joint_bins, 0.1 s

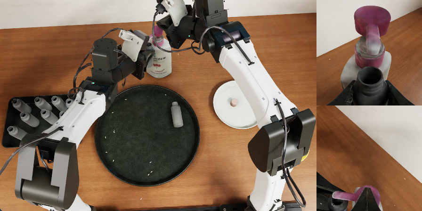R joints 18 116 111 -30 -28 -19, 513 -1 286, 55 68 -49, 78 -62 1, 0. L joints -15 104 68 11 25 8, 483 40 204, 68 -64 -37, -67 -74 6, 30. Camera 24 20 891, 37 0 -93, -5 -100 -2

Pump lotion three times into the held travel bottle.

128 128 128 128 128 128 1 132 117 115 129 131 130 0
